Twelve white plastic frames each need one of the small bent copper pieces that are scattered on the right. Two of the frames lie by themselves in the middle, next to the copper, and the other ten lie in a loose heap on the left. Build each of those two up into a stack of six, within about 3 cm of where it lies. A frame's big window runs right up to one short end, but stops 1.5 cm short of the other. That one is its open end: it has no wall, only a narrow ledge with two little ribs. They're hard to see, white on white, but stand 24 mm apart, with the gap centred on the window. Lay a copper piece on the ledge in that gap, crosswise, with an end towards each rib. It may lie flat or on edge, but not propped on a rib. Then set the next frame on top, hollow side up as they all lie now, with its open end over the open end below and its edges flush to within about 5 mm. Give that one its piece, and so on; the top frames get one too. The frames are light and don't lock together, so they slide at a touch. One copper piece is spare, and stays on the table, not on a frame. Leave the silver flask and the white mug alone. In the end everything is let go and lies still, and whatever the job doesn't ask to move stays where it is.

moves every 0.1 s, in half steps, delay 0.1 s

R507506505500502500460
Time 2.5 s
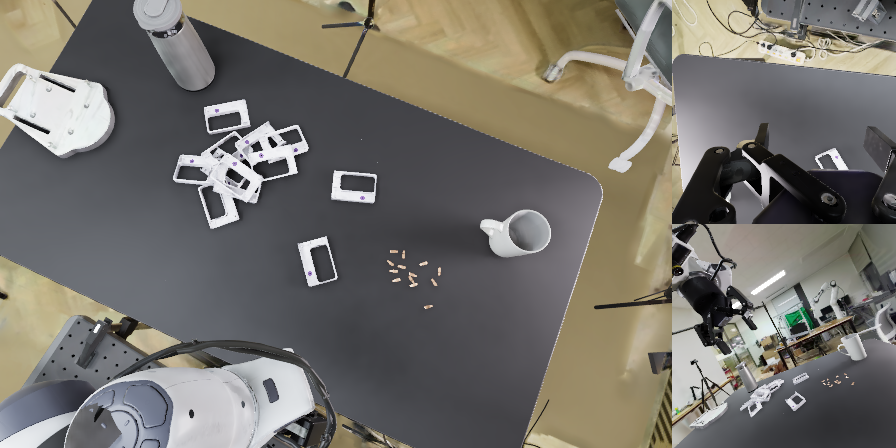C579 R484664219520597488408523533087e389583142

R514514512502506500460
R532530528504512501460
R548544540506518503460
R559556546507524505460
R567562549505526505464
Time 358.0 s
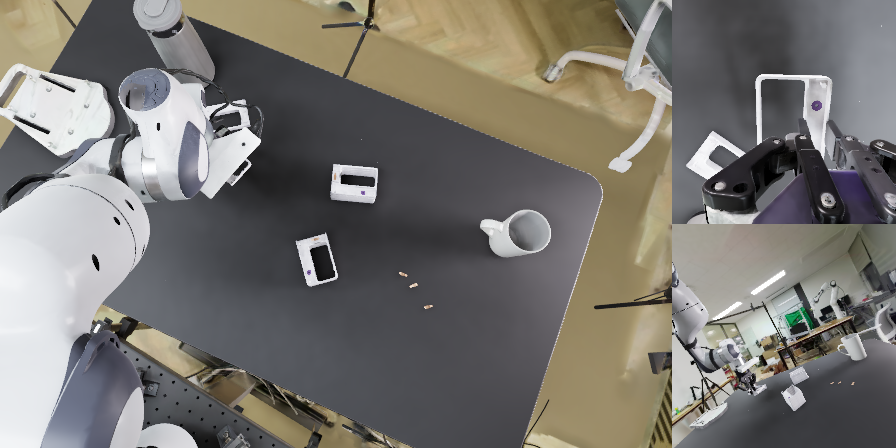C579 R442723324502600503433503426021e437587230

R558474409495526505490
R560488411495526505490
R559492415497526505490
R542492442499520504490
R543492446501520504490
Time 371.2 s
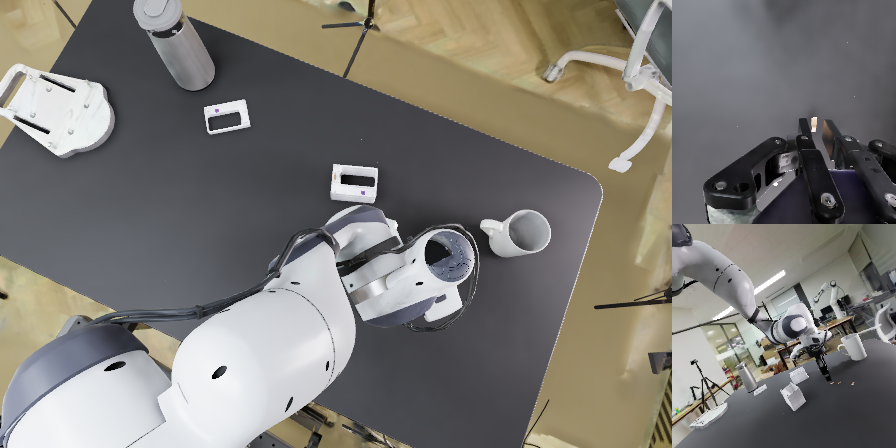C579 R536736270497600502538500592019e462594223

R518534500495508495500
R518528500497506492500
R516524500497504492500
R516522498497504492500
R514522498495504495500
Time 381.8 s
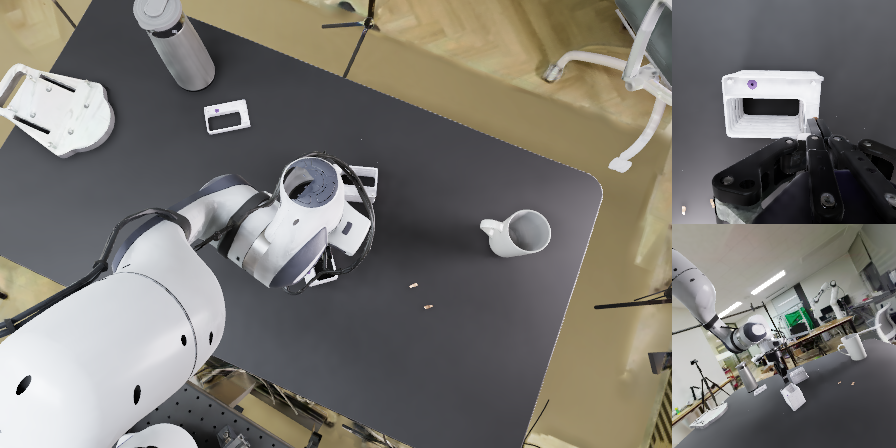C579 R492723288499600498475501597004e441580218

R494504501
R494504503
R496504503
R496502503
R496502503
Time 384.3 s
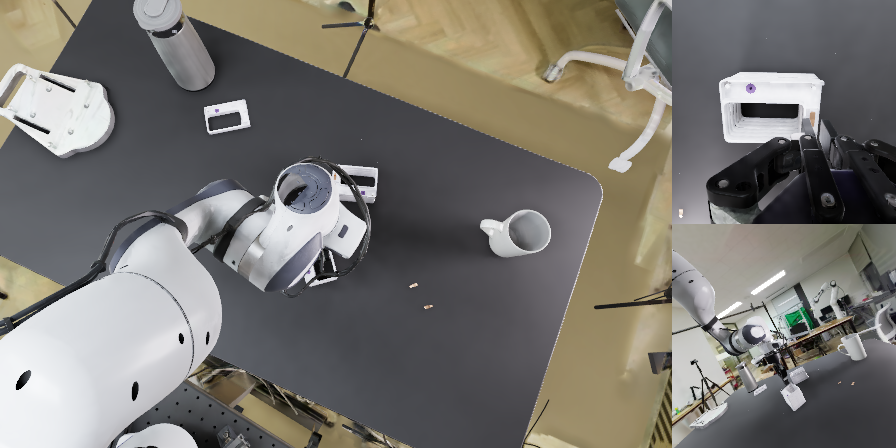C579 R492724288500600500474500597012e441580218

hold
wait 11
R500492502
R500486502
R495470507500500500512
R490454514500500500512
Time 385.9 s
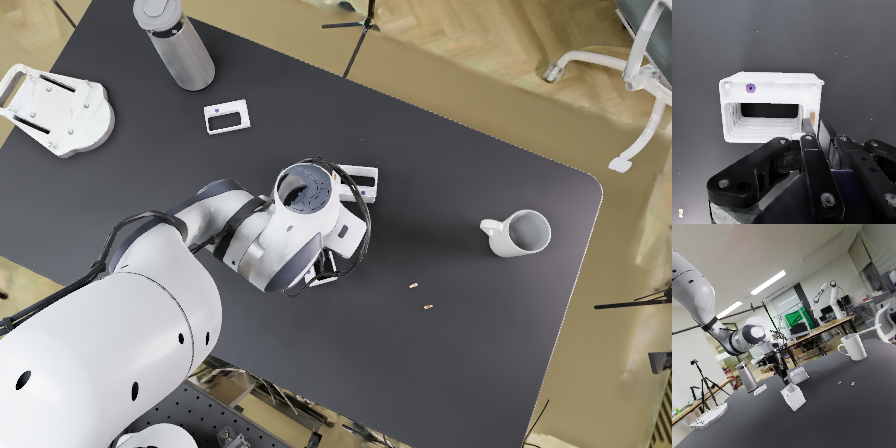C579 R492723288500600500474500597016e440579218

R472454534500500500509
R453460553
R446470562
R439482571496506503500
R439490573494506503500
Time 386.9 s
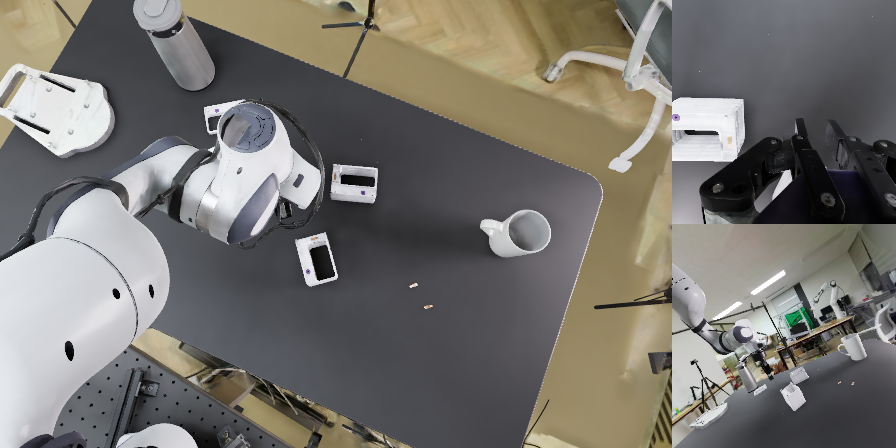C579 R473716309500600503474497596025e434580222

R449510584494506499500
R451510583494506499500
R449508584492506499500
R449508586492506499500
R451508585494506499500
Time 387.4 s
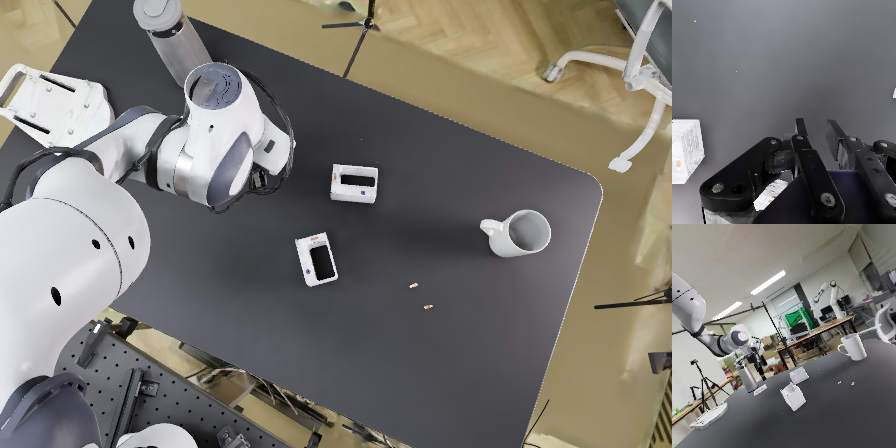C579 R461716324499600503475497597025e432584229

R453510585494506497500
R453510585494506497500
R453510585494506497500
R453522585494506497500
R457532583494506497500
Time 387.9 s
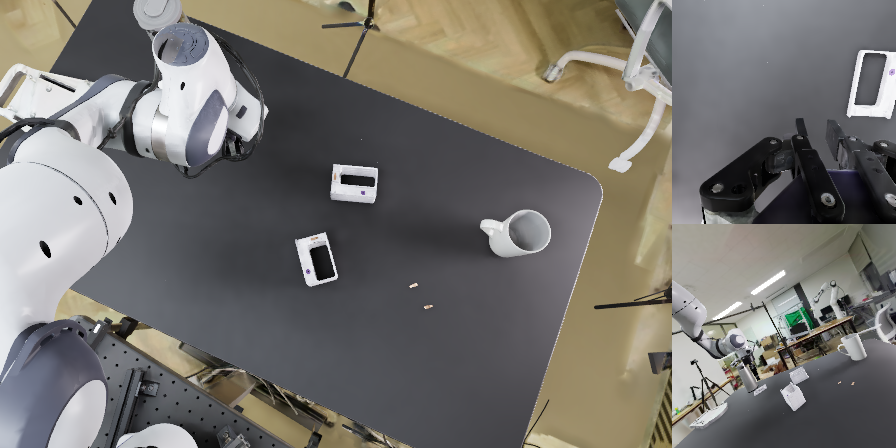C579 R449716339498600503476496597025e429590237

R462540576494506497500
R476536560494506497500
R486540546494506497500
R495540535494506497500
R498538529494506497500
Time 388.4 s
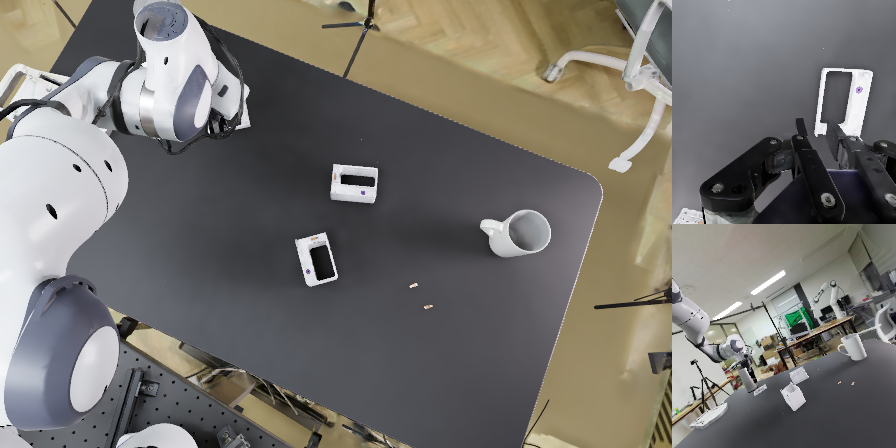C579 R442721348498600503477497597025e427597244

R497536525494504497500
R499530520494504497500
R500524518495504497500
R500522516495504497500
R500522514495504497500
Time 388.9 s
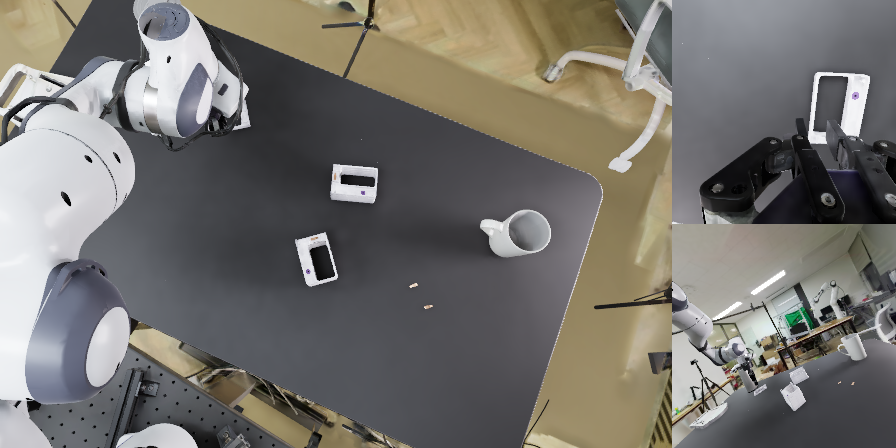C579 R441726351498600503477497597025e427602247

R500522516495504497500
R500522516495506497500
R502518514495506497500
R504514512495504497500
R505510509495504497500
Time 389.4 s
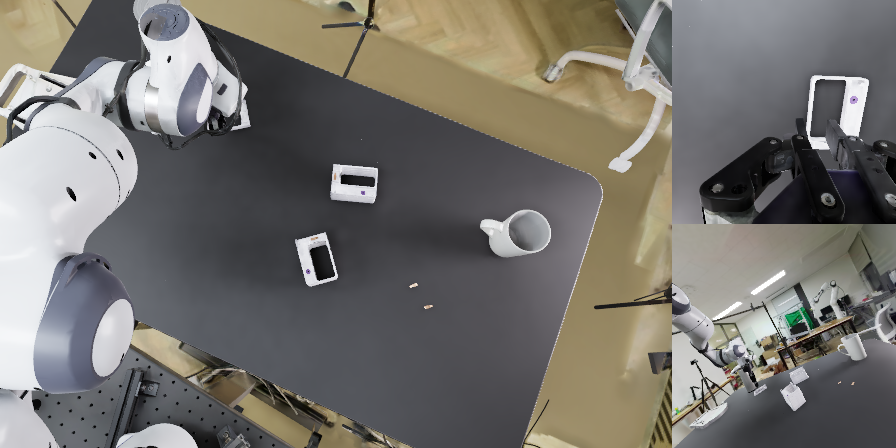C579 R440729352498600502478497597025e427604248

R507506507495504497500
R507506505495504497500
R507506505495504497500
R505506503495504497500
R503506504
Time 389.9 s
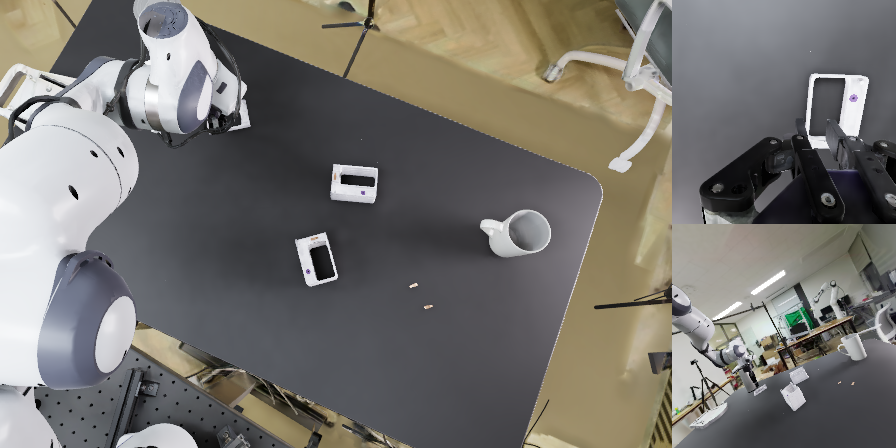C579 R440729353500600501479499598025e427605249

R502504502
hold
hold
hold
hold
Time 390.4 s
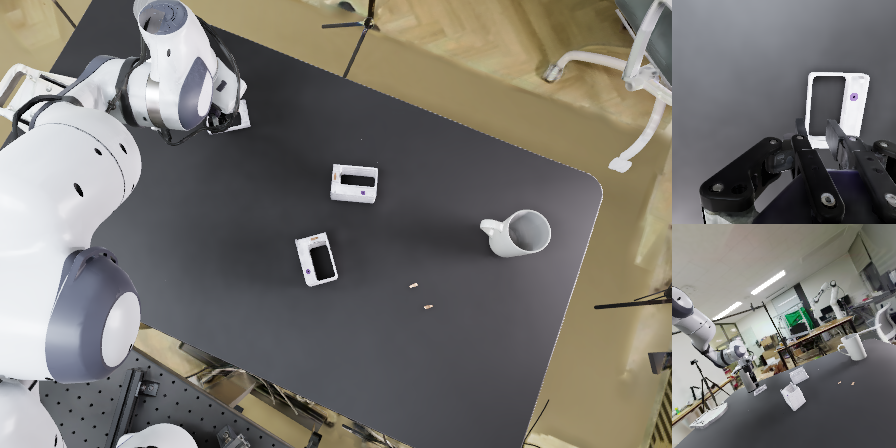C579 R441730353500600500480500598025e427606250

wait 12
R502514498
R504528499
R504530499
R506538503
R509540507504498501500
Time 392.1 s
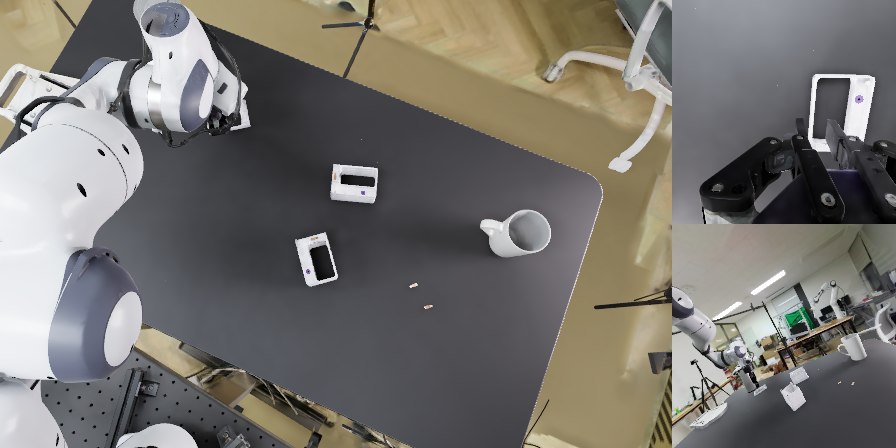C579 R441732352500600499480501598025e428607250

R510536511
R508534513
R504532514
R500524514
R500522514
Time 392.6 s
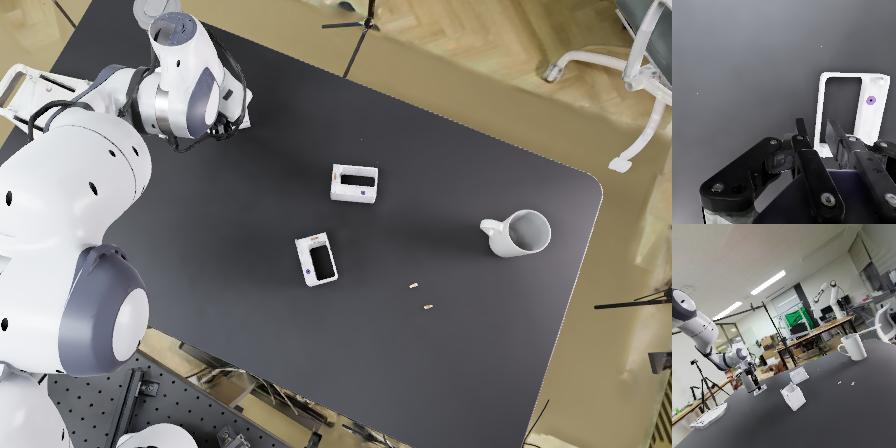C579 R442736351500600499480501598025e428609251

R500522516
R500522516
R500524516
R500524516
R500522516
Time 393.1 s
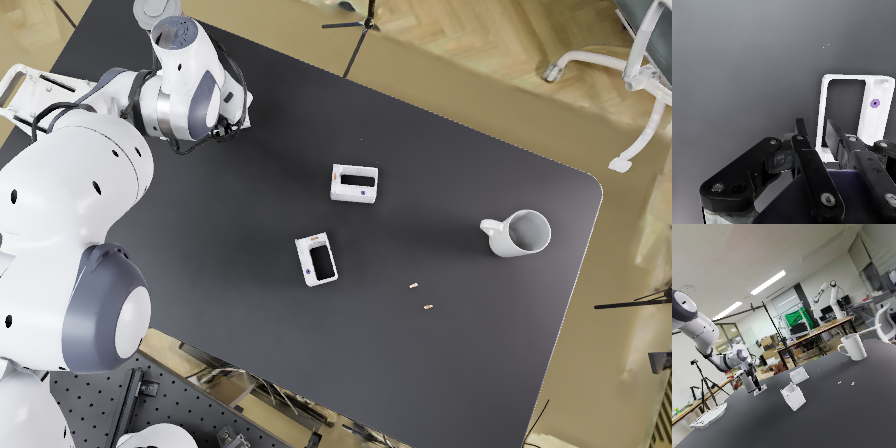C579 R442738351500600499480501598025e429610252

R500520518
R500518518
R500516518
R500514518
R500514518
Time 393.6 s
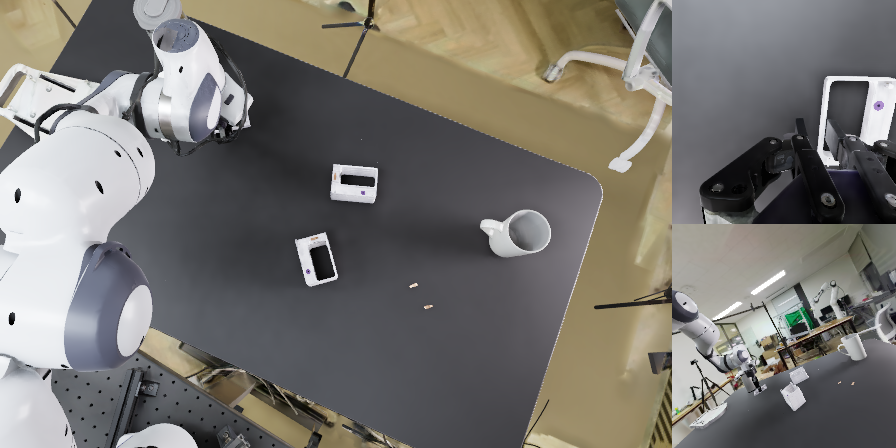C579 R442739351500600499480501598025e429610252

R502514518
R502512516
R502510512
R501504510
R499500506
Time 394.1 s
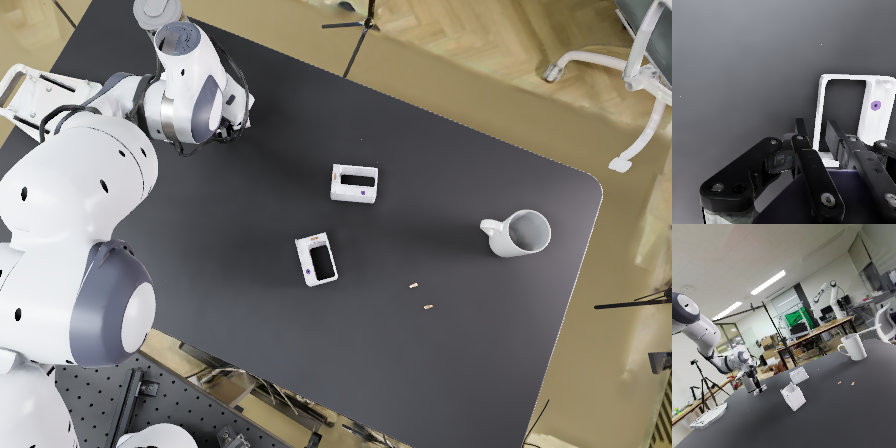C579 R442741353500600501479499598025e429612253

R498498502
R498496500
R498498498
R497498496
R497498496
R497498496
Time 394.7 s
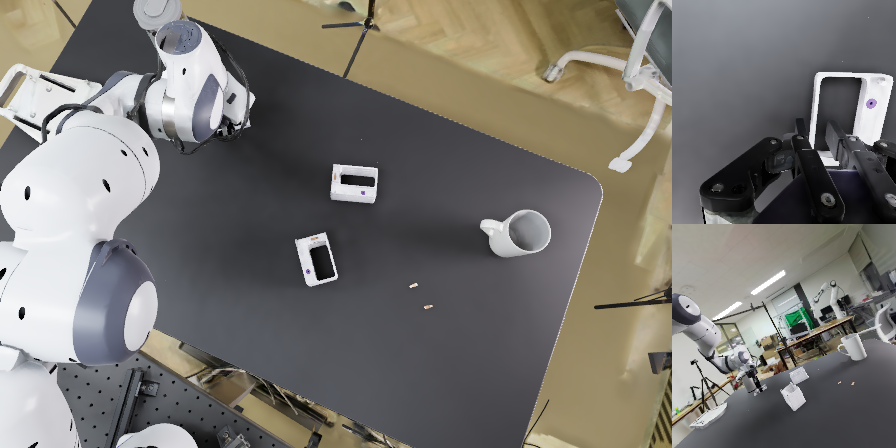C579 R442741354500600502479498598025e429612253

R497498496
R499498496
R499498496
R499498496
R499500496
R499500496
R499498496
R499498496
R499500496
R499498496
hold
R499498496498500500474
R500498498498500500474
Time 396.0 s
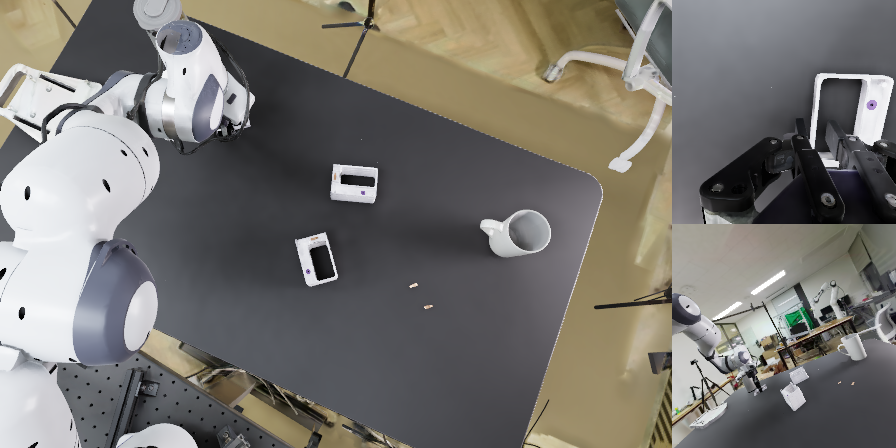C579 R442741353499600501479499598022e429612253

R500498498500500500478
R500498500500500500487
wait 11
R500492500
R500484500
R500466500500494500497
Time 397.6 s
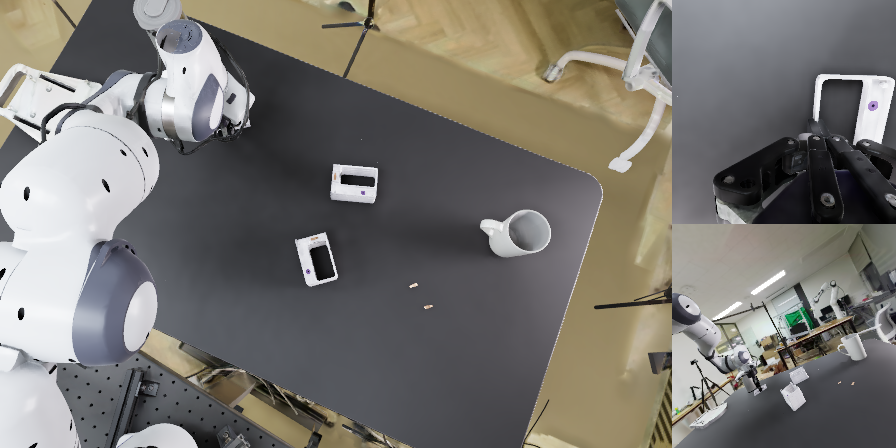C579 R442740353499600501479499598003e429612253

R500452500500486500497
R500442498500472498497
R501438496500460498497
R505440493500452498497
R511442488500448498497
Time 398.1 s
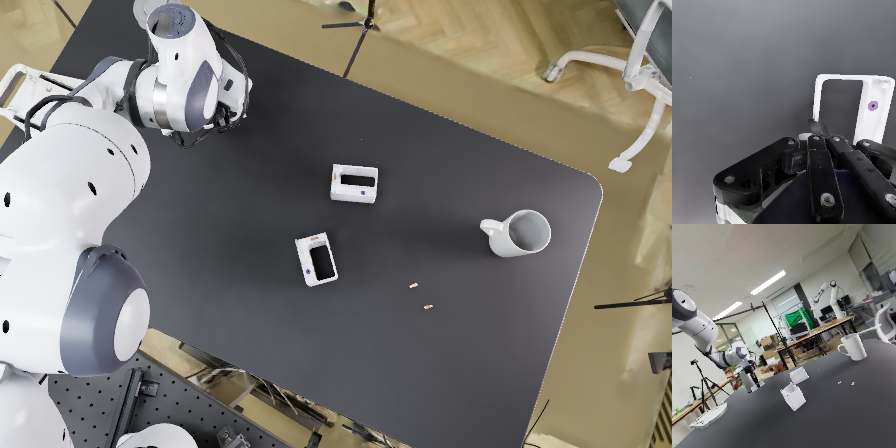C579 R441732354498600501465499594003e429608251

R520448485499446496497
R530450482499444496497
R539460478499444496497
R547468475501444496497
R555482472501444496497
